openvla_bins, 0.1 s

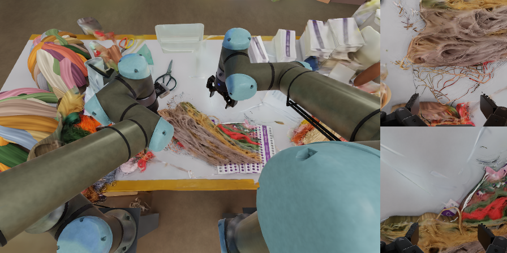R 128 -110 765, -1 43 90, 71 64 -30, 83. L -150 -22 726, -1 43 90, 67 67 -32, 87. Camera 813, 0 -42 -91

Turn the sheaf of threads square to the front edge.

137 125 111 129 136 145 255 118 124 111 128 128 128 254
